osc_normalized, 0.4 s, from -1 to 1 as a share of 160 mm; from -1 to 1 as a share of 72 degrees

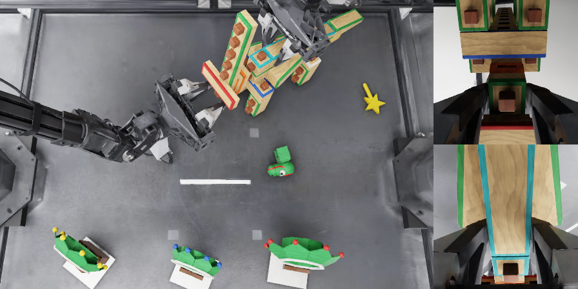R 226 -110 141, -19 27 -94, -82 -58 0, 31. L 156 -8 112, 57 -80 -20, 81 58 2, 31. Camera -156 -1 806, 29 0 -96, 0 -100 0

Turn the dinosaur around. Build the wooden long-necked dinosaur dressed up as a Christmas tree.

[0.000, 0.000, 0.000, 0.000, 0.000, 0.000, 1.00, 0.001, 0.001, 0.000, 0.000, 0.000, 0.000, 1.00]
